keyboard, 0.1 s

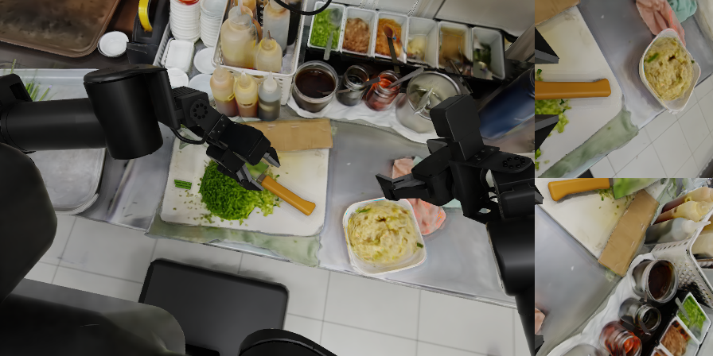R 231 568 209, -34 79 51, 83 0 55, 107. L -7 636 210, 57 78 -27, -57 14 -81, 49. Camera 753, 0 95 30, 100 0 0

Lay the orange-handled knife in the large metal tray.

L> d5 f7 s1 x1
